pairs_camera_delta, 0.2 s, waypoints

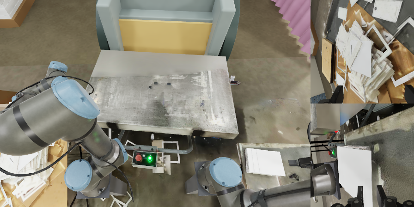R 674 295 855, -80 21 56, 59 46 66, 23. L -592 90 892, -46 84 27, 42 -6 90, 88. Camera 972, -2 -50 -87

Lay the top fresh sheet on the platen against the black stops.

R: position x=-3 y=+0 z=+2 rotation rx=+0.1 ry=+0.1 rz=+0.0 grip=-1 | L: position x=+0 y=+0 z=+0 rotation rx=+0.0 ry=-0.1 rz=+0.0
